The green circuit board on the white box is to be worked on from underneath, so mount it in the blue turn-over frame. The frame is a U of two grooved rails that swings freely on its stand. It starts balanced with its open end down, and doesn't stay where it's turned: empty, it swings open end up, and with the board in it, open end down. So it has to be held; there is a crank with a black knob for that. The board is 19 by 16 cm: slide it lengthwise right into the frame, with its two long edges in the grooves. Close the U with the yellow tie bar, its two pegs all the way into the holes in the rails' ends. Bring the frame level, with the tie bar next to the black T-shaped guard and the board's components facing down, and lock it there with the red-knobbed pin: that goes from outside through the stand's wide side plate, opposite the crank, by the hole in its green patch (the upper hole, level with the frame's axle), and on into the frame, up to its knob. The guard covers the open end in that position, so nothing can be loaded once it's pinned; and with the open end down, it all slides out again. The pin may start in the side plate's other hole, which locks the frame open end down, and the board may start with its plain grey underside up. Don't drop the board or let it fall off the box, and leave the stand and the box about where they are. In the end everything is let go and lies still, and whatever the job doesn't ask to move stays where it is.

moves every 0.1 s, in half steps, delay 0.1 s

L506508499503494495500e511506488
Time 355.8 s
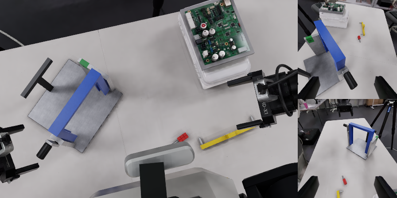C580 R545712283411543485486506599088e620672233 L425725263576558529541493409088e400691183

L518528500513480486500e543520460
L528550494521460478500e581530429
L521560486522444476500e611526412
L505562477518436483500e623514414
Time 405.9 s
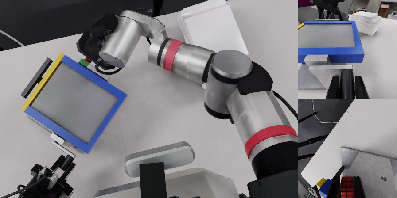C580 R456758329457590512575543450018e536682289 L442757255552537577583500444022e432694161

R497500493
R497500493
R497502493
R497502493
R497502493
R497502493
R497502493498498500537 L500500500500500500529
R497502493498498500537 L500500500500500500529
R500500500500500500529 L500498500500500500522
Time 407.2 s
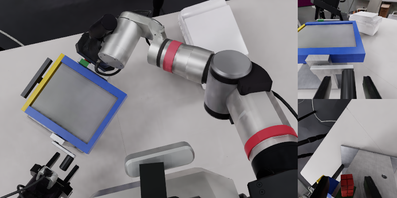C580 R456758328457590511575542450053e537682290 L441757255552537577583500444049e431694160

R514478503 L493482486
R526456504 L484464472
R538430502 L469444454
R546412498 L461428443
R527444500 L475456464
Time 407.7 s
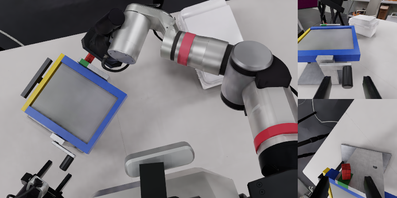C580 R462747328457590511575542449053e545679293 L437748248552537577583500444049e431688155

R504482501 L492490490
hold
hold
hold
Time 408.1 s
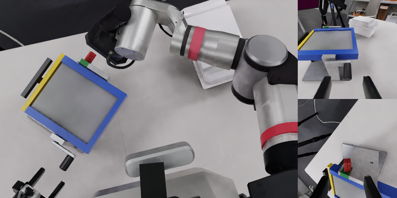C580 R464742328457590511575542450053e550677295 L435745245552537577583500444049e431683152

hold
hold
hold
hold
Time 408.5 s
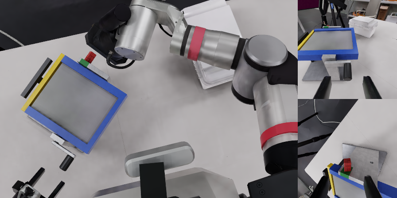C580 R464742328457590511575542450053e550677295 L435744245552537577583500444049e431683152

hold
hold
hold
hold
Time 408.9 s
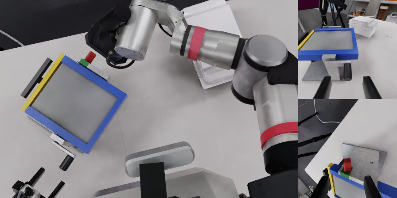C580 R464742328457590511575542450053e550677295 L435744245552537577583500444049e431683152

hold
hold
hold
hold
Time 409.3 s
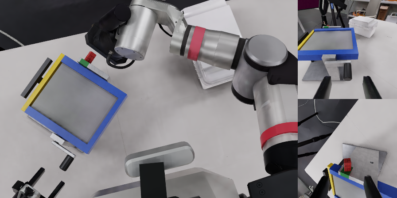C580 R464742328457590511575542450053e550677295 L435744245552537577583500444049e431683152

done
